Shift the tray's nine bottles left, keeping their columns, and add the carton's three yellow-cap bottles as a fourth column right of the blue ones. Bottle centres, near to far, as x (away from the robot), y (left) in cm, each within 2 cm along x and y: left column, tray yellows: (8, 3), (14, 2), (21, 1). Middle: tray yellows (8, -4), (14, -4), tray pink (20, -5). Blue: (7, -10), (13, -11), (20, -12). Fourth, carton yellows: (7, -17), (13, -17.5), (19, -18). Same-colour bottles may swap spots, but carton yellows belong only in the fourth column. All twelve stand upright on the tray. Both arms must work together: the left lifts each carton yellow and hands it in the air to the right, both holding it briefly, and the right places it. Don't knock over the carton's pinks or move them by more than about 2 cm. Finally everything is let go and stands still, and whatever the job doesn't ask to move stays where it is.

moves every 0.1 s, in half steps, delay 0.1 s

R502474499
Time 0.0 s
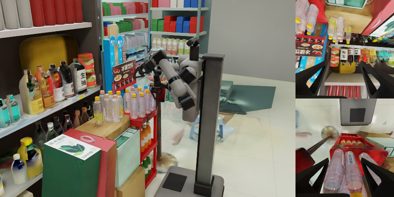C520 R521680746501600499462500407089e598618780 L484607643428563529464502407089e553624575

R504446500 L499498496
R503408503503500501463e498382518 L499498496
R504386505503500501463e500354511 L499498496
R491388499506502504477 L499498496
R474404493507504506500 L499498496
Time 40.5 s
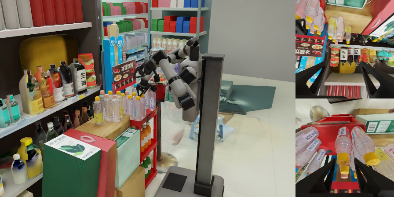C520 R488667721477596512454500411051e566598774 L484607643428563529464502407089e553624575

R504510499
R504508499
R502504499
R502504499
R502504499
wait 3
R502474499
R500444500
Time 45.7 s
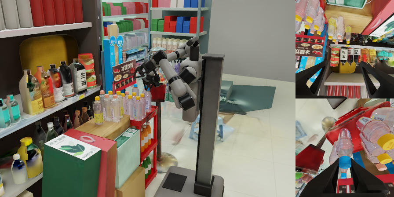C520 R499663741484597519422500437030e584588777 L484607643428563529464502407089e553624575

R482514455e456510492
R495526483e473500491
R497528499
R491514504501502504524
R494508502501502502524
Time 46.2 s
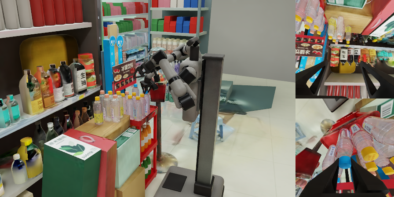C520 R497667735484597520422500437035e577591776 L484607643428563529464502407089e553624575

R500508500500502500517
R503510503
R503510503
R503510503
R503508501
R503508501
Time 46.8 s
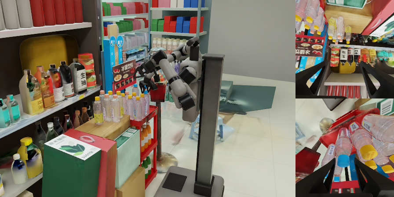C520 R496667735484597520422500438051e576591776 L484607643428563529464502407089e553624575

R502506499
hold
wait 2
R500472500
R500444500
R500438522
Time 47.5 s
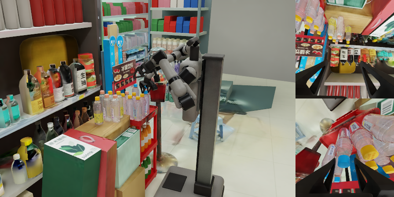C520 R497664735485597520421500438051e578589776 L484607643428563529464502407089e553624575

R499446541
R508480581501508497500
R504496610500514500500e541474501
R504504625500518500500
R506502620500516500500
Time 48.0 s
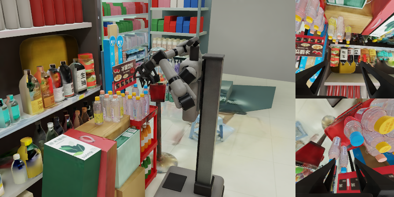C520 R497659755486597522418500443051e585583776 L484607643428563529464502407089e553624575

R502500594500512500500
R503502574500508500500
R506508532
R505504507
R500498496
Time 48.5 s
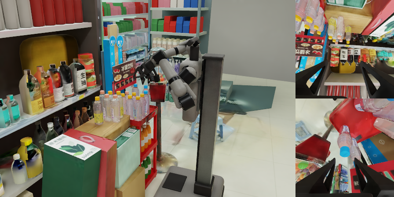C520 R497659771486596524414501449051e588582776 L484607643428563529464502407089e553624575

R500498496
R500498496
R500498494
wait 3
R502520499
R501542497
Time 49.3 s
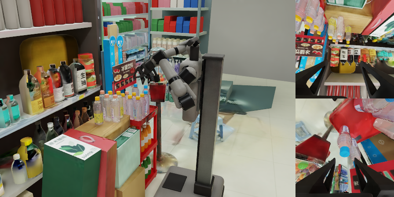C520 R497659770486596523414500448051e588583776 L484607643428563529464502407089e553624575

R503550497499500498490
R503548497499500498490
R500526504500502500471
R498510507502502499478
R498502507502502499489
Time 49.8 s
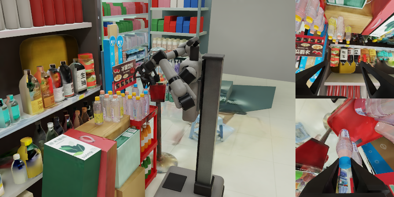C520 R497667769486597521415500448030e587585777 L484607643428563529464502407089e553624575

R500502506502502499489
R500502504503502501490
R500502504
R497488497
R493472492
R494478491
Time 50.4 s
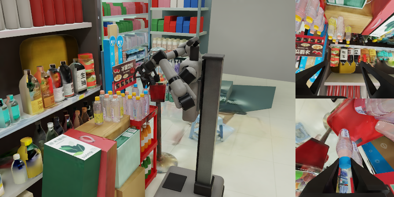C520 R497667769488597522414501449030e586585777 L484607643428563529464502407089e553624575

R496480495
R494484496
R495484498
R493486498
R493486498
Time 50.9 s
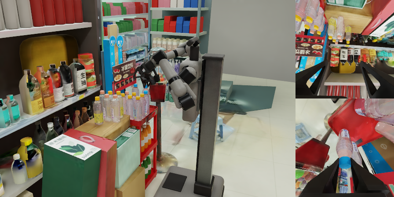C520 R497666769488597522414501449030e586585777 L484607643428563529464502407089e553624575

R496488500
R496492500
R496494501
R497496503
hold
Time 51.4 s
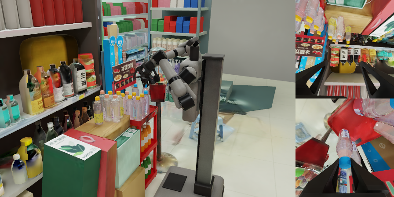C520 R496665768487597522414500448030e586585776 L484607643428563529464502407089e553624575

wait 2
R489500478
R480500454
R460500421
R448502406497494499490
R448506405497494499490
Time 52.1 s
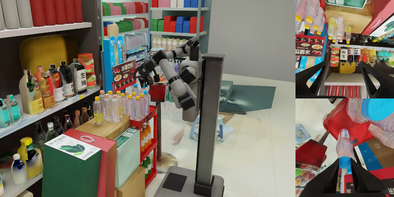C520 R490664758487597523414500450030e579588776 L484607643428563529464502407089e553624575

R451504408
R465508432
R478512449
R495524476
R502534493
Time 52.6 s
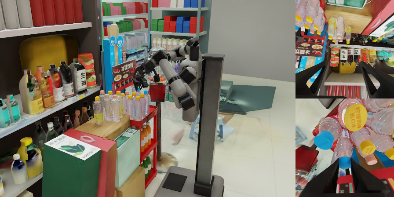C520 R482664741486597521415499448030e568593774 L484607643428563529464502407089e553624575

R505528502501500497524
R503520501499500498524
R501510497500500500517
R501512497
R503512497
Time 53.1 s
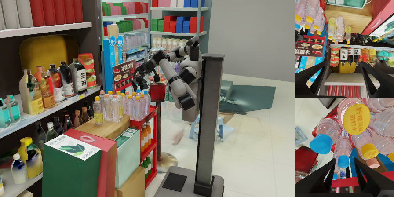C520 R482666742487597522414500449051e567594774 L484607643428563529464502407089e553624575

R505512496
R504510499
R504508499
R502508499
R502504499
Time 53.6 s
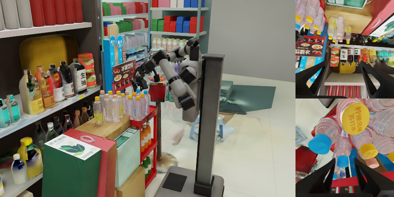C520 R482666742486597522414500449051e567594774 L484607643428563529464502407089e553624575

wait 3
R500474500
R500444500
R497440525499496498500
R486442546501492502500
R485478594500472500500
R483500621500452500500
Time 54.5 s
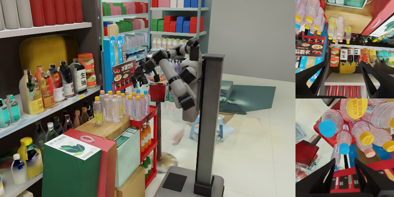C520 R480657749484597520422500438051e569591774 L484607643428563529464502407089e553624575

R479504639500446500500
R483516631501442497500
R485514598499456498500
R486510568497472499500
R490508523496484500500
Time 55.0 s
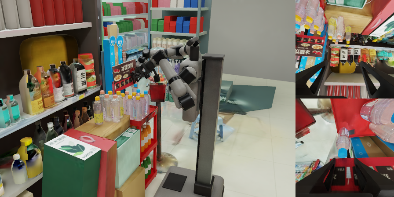C520 R476658778478597512454501411051e568592775 L484607643428563529464502407089e553624575

R500500500500500500500
R500500500500500500500
R497504503
hold
R499496498
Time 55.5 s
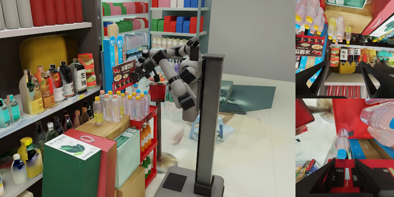C520 R476658777477597511456500410051e567593775 L484607643428563529464502407089e553624575

hold
hold
hold
hold
hold
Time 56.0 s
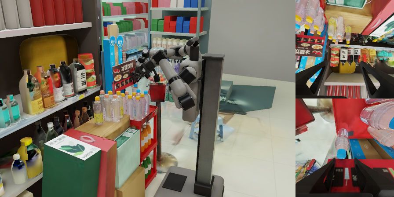C520 R476658777477597511456500410051e567591774 L484607643428563529464502407089e553624575

Re496472491
Re489446478
R494490502e483432468
R485476506502500506500e478430461
R487480505e475430454
R491484510e481446462
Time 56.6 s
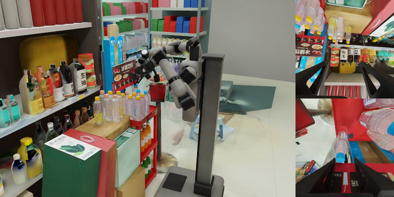C520 R477661775480597510457500410051e565583770 L484607643428563529464502407089e553624575

R490480513502502506500
R491480514502502506500
R503496514
R506504509
R504504505
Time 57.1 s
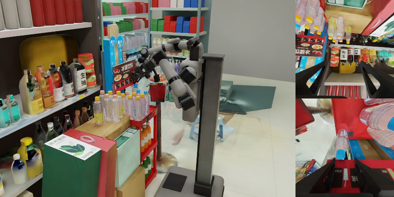C520 R476659776478597511456500410051e563578767 L484607643428563529464502407089e553624575

R503502503
R503502503
hold
hold
hold
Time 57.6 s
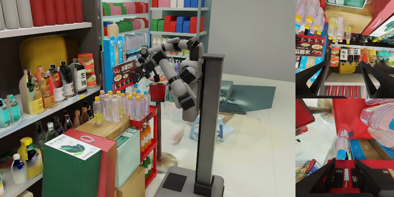C520 R476659776478597511456500410051e562577766 L484607643428563529464502407089e553624575

hold
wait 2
R499504503
R498506505501500502500
R498508507501500504500
R499510509
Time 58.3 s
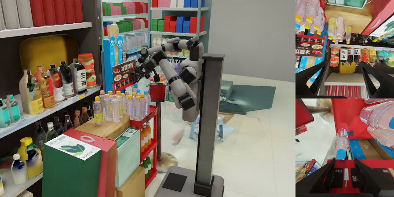C520 R475658777476596511455499411051e562577766 L484607643428563529464502407089e553624575

R503512507503500501500
R501514508
R501516513505500502500
R503516512
R500500500500500500500
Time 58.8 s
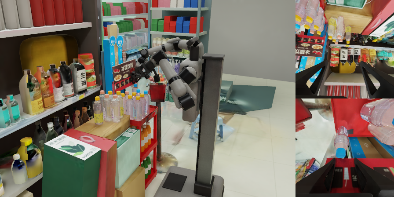C520 R474659777474596512456499410051e563577766 L484607643428563529464502407089e553624575

R500500500
hold
R501502504
R506502504504506505500
R508504503508510510500
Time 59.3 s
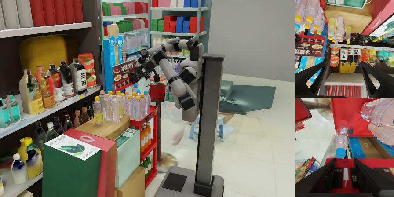C520 R473659777472595513455499411051e564577766 L484607643428563529464502407089e553624575

R516506502511512511500
R516502502511510511500
R509494501508508510500
R509500505508510510500
R507506506511514513500
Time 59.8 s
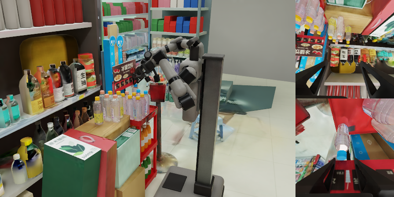C520 R475660777464591522447500415051e570576768 L484607643428563529464502407089e553624575

R509510505511516513500
R506506504511512511500
R502504506507506506500
R504508505505504502500
R503510507506504504500
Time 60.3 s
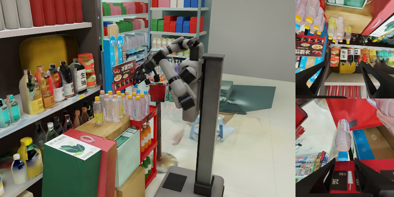C520 R475661778459586531439500421051e573576769 L484607643428563529464502407089e553624575

R504514505505504502500
R503514503505504502500
R503516503505504502500
R504518500503502503500
R504516500
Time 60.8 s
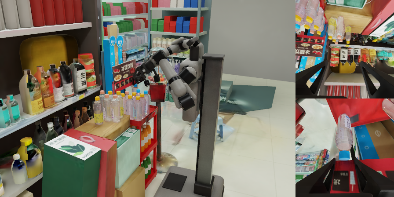C520 R475663780456583536436499423051e573576769 L484607643428563529464502407089e553624575

R504514500502500499493
R502514499501500497493
R500516500
R500518500
R499516503
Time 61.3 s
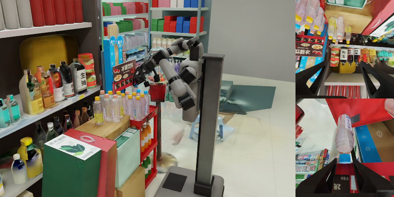C520 R475665781457583536435500424044e572578769 L484607643428563529464502407089e553624575

R497514503
R497514503
R497510499
R497504497
hold
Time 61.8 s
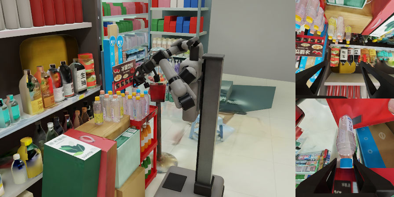C520 R475667781458583537435501424044e571579770 L484607643428563529464502407089e553624575

hold
hold
R497500499501500502474
R499502498501500502474
R501502497500498500486
R502502499500500500490
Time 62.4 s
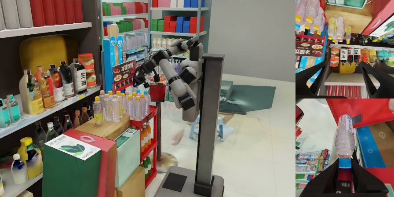C520 R474667782457583537435501424029e571579770 L484607643428563529464502407089e553624575

R501502497500500500490
R501502497500500500490
R499486492
R498470484
R497472486
R494476496
R493478509
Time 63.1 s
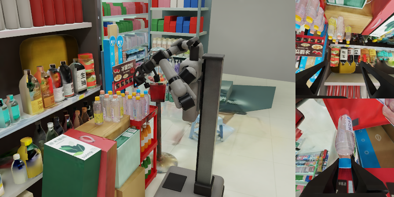C520 R475667778458584535436501423029e572579770 L484607643428563529464502407089e553624575

R493480509
R495480509
R495480509
R494484507
R497490503
R498496501
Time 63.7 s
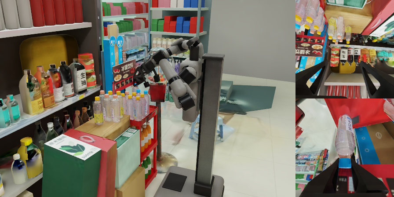C520 R475665779458583536436501423029e572578769 L484607643428563529464502407089e553624575

R498496501
hold
hold
hold
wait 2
R493500477498492501490 L483512524500494494463
